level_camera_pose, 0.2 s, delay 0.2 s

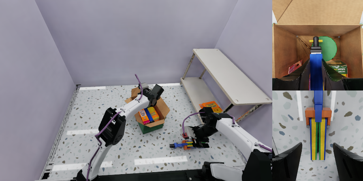R 348 743 283, -33 94 -3, -7 0 100, 62. L 45 706 541, -27 67 69, 93 0 36, 24. Camera 812, 0 73 69, 100 0 0
R587686321467594497493500600062 L511676385473567569593500536024

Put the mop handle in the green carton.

R587686321468595497493500600062 L512676385473567570593500536034
